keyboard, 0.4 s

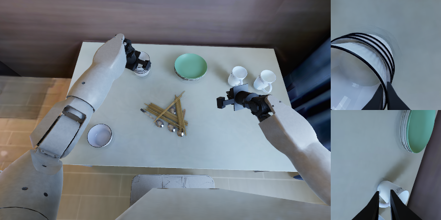R 302 659 364, -18 76 62, -20 -65 74, 14. L -154 732 568, 10 97 21, -40 24 -89, 5. Base. Head 0 67. Camera 841, 1 92 39, 100 -1 0

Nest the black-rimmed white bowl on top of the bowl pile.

L> f8 x5
